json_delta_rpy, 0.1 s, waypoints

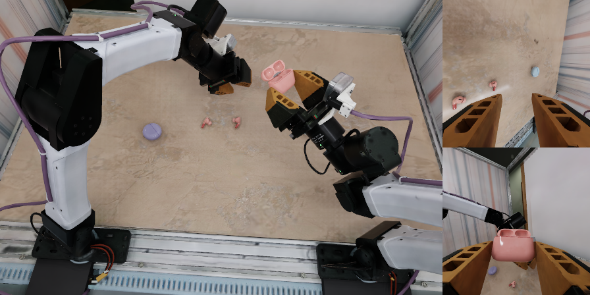R 256 -91 278, 64 69 33, 76 -64 -12, 60. L 374 -12 128, 12 -61 -78, -5 -79 61, 39. Camera -125 8 716, 48 1 -87, 6 -100 2

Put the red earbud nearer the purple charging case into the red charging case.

{"right": {"position": {"x": -0.4, "y": -0.8, "z": -0.7}, "rotation": {"roll": 0.0, "pitch": 0.4, "yaw": -0.2}, "grip": 0.61}, "left": {"position": {"x": -6.1, "y": 8.1, "z": -40.5}, "rotation": {"roll": 19.0, "pitch": -0.8, "yaw": -7.9}, "grip": 0.43}}
